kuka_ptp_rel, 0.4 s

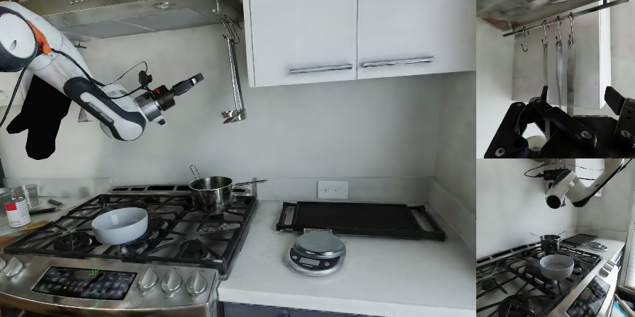R joints 32 20 -7 -101 -125 101 -50, 761 146 574, 75 -51 42, -57 -82 2, 83. Camera 5 -628 545, 74 63 -23, 63 -77 -8

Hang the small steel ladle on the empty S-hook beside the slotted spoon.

PTP_REL {A1 0.76, A2 -1.21, A3 0.59, A4 -1.95, A5 0.58, A6 -1.38, A7 0.15}
GRIP(88.5)
